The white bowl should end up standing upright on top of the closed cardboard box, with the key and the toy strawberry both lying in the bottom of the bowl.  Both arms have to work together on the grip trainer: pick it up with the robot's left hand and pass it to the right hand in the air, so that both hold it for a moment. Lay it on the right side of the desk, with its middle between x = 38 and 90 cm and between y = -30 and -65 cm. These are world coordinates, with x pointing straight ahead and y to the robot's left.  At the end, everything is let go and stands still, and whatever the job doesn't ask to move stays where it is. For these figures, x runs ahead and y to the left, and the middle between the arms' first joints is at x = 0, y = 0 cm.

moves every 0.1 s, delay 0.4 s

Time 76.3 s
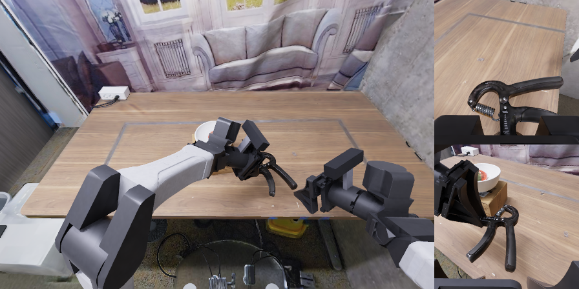C547 R552628326453545576585501553056 L523638346577557528534500406018

L496498498
L496496499
L496496499
L496496499
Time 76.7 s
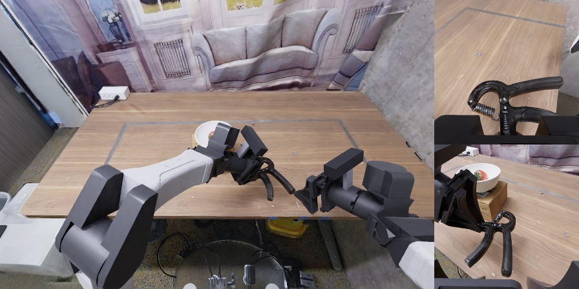C547 R552628326453545576585501553056 L522641344577558527534499406018

L497496499
L497496499
L498496498
L498495499
L498495499
L498494499
L498494499
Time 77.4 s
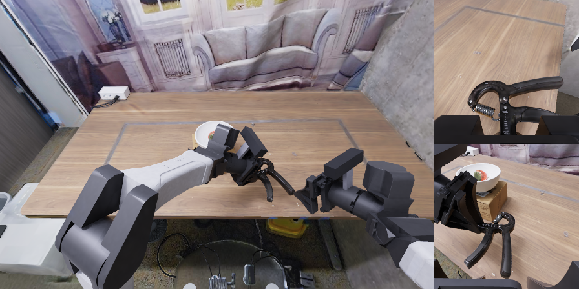C547 R552628326453545576585501553056 L522642344577558527534498406018

L498494499
R494510509 L498494499
R489520518 L498494499
R487529520 L499494500
R492530511494501500500 L500494500
R494523510496502500500 L499496500
R493516513 L499498501
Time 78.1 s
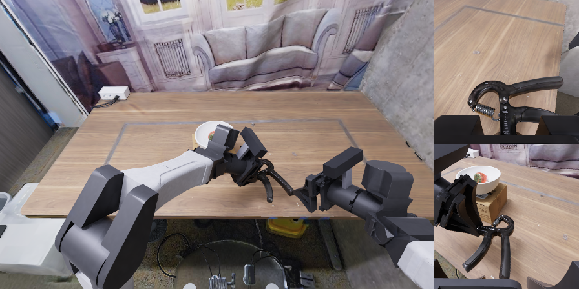C547 R550628329452542577584498554056 L522642344577558526534498406018

R492515512
R494517509496501500500
R496514508497501500500
R496510508
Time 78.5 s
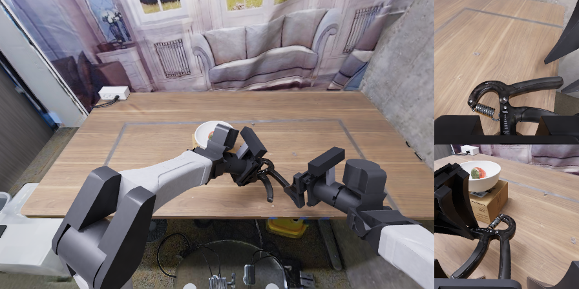C547 R547635334452543576584499554056 L522641343577558526533498406018

R495506509
R495506509
R496505510
R496504509
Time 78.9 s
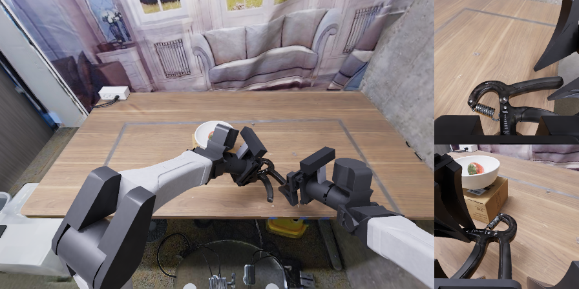C547 R545639336453546575585501553056 L522641343577558526533498406018

R497501508
R498498507
R499497506
R499497506
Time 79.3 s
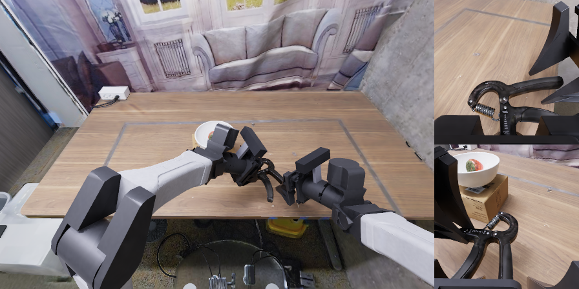C547 R544642338453547575585501553056 L522640344577558526533499406018

R499497506
R499497506
R499497506
R498497506
R499496506
R499495505
R499494505
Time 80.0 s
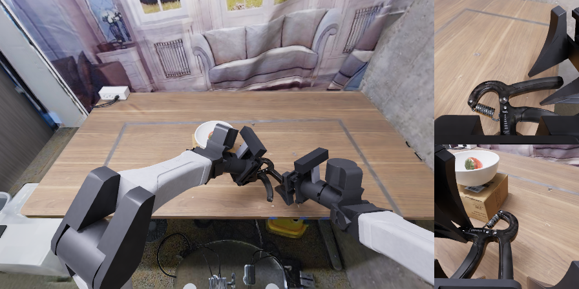C547 R544642338453547575585501553056 L521640344577558527533499406018

R499495505
R499494505
R497486509502500500460
R495479512502500500460
R496480511502500500460
R498486508502500500481
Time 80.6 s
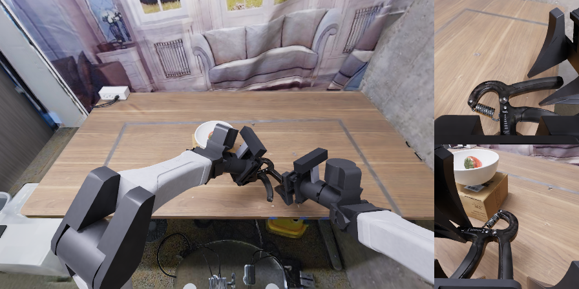C547 R544643338453547575585501553056 L521640344577558527533499406018

R499492504502500501483 L500503498
R500496502502500501483 L500504498
R500499501502500501483 L500504498
L500504498
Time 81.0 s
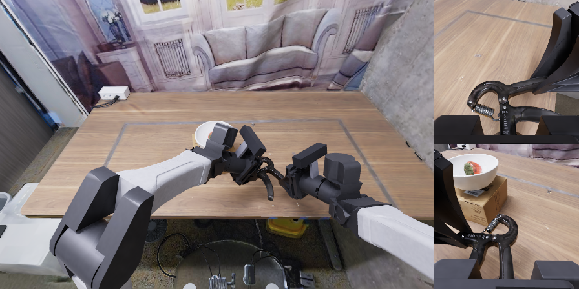C547 R543640340453547575585501552017 L521639344578557527534499406018

L500504498
L500505497
L501504498
L501504497
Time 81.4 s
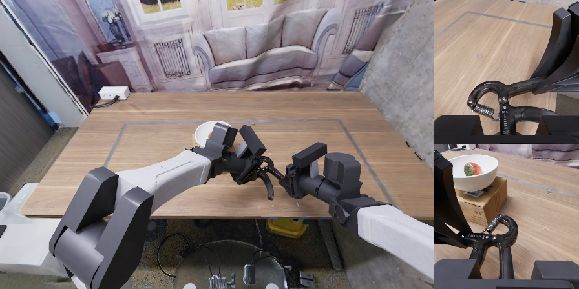C547 R543640340453547575585501552017 L521639344578556528534500406018

L501504497
L500504497
L500504497
L501504497
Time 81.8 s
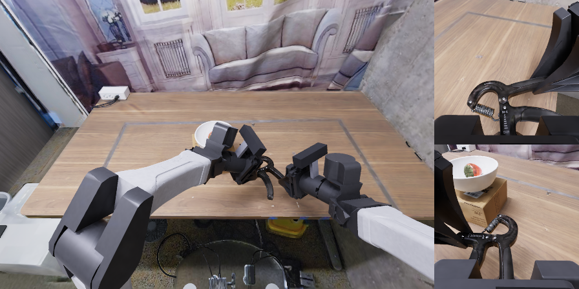C547 R543640340453546575585501552017 L521639345578556528534500406018

L501504497
L501504497
L501504497
L501504497
L500504498
L500504498498500500528
L500504498498500500528
L500504498498500500526
L499505499498499501505
L499505499
L499505500
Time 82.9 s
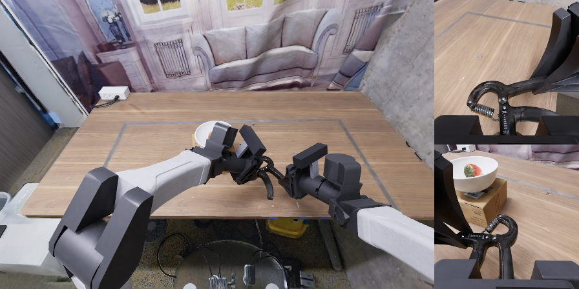C547 R543639340453546575585501553017 L522639344578556527533500406041

L499504500
L488494497
L477485494
L470473493
L476473499504498499500
R516502503500502499490 L474478499504495500500
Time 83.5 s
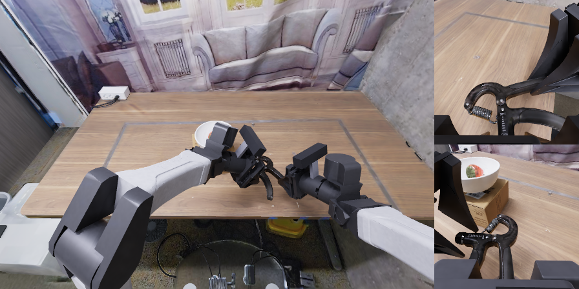C547 R543639340452546575585502553017 L520639342578558525533497406047

R531505506500504499490 L469487496501492502500
R541507509500506499490 L461489495499488503500
R529507506499503500490 L470492501500489502500
R526507505499502500490 L473494503500487502500
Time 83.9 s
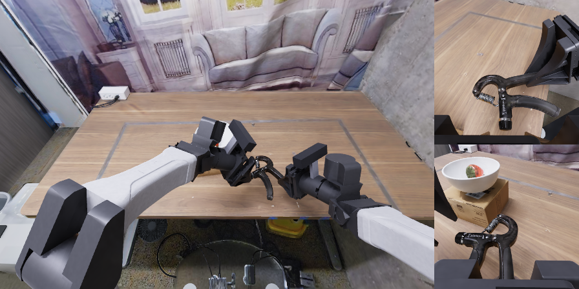C547 R543639340452545575585502553017 L513630340578556528535498406047

R529505507500501501490 L472500502499484503500
R539506510501503500490 L467503501498481503500
R528502510 L473502504499484503500
R526498512502501500490 L474500506499484503500
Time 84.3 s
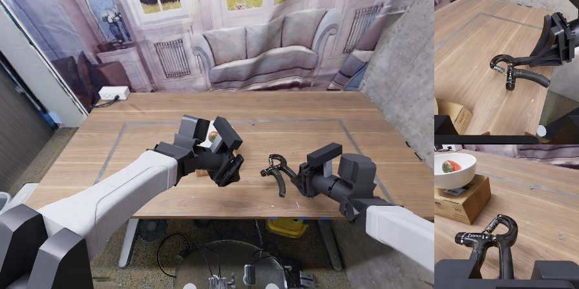C547 R555641342459546578589501546017 L504626338575556534543498410047

R530495514503501500490 L472501506498482503500
R540495518504503500490 L467501504498480503500
R530492516504502500490 L473502504498483503500
R529492517504501500490 L473502503498483503500
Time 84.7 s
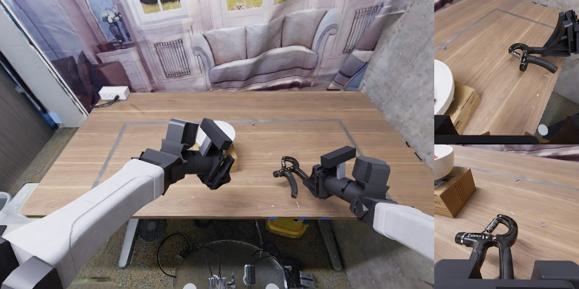C547 R566646342463548579591502542017 L497625337569558543554497416047

R532492518504501500490 L470504503497482503500
R542494519504503499490 L465504502497479503500
R531494515504502499490 L472503503498483503500
R530494515504502499490 L473502502498483503500
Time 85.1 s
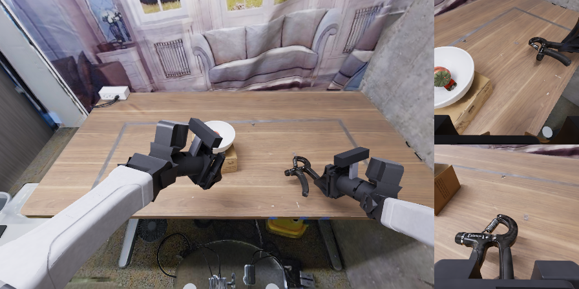C547 R576648344466549581593503537017 L490624336562559552566497425047

R534495517504502500490 L470503502497482503500
R544495519504504499490 L465503501497480503500
R534494516504503499490 L472503502498484503500
R531498517504501499490 L472503502498483503500
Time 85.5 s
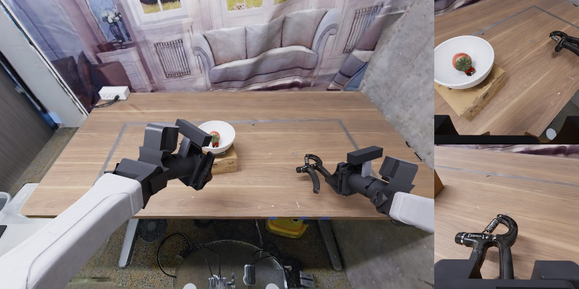C547 R588650347471548583595503531017 L481623336552561560577497436047

R532503519503501499490 L469504501497482503500
R538506520503502499490 L466504500497480503500
R531503516503502499490 L472503501498483503500
R523503516504500499490 L482503502498488502500
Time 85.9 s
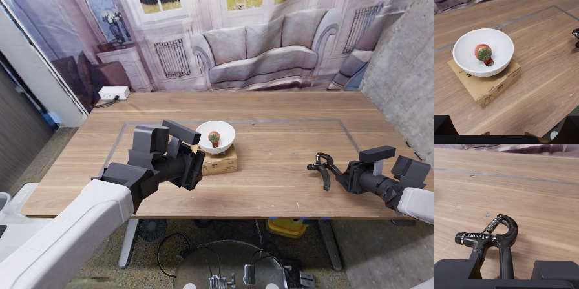C547 R599651351475548584596503527017 L474623335543562566585497448047

R516505516504499499490 L488505502498492502500
R515507516503498499490 L491505502498495502500
R514507513 L491505502499495502500
R514504513 L492505502499496502500
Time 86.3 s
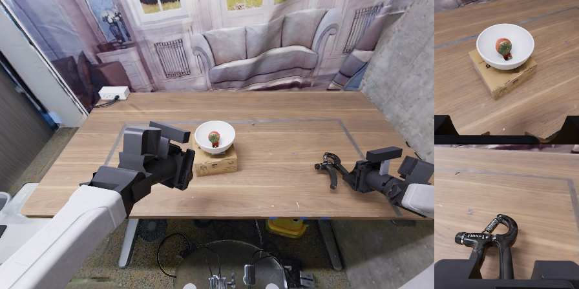C547 R607655353478548585597503523017 L468622335534563570591498458047

R513500513503499499490 L492505502499496502500
R512499512503500499490 L493504503499496502500
R512499512503500499490 L493504503499496502500
R512501511503500500490 L493504503499496502500
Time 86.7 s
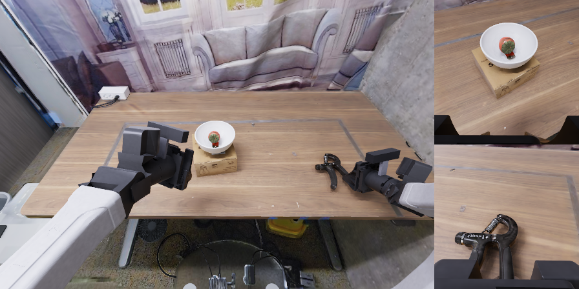C547 R609660356477548585597503524017 L468622334533563570591497459047

R512502511 L493504503499496502500
R511499509 L493504502499496502500
R509499507 L494504502499497501500
R508499506 L496503502
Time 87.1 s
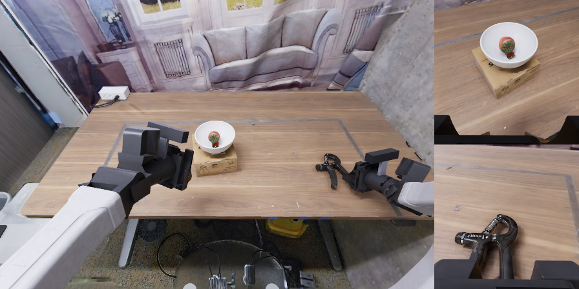C547 R611662357478547585597502524017 L468622335533563570591497459047

R507499506 L497503501
R507499506 L498503501
R508499506 L498503501
R508499506 L498503501
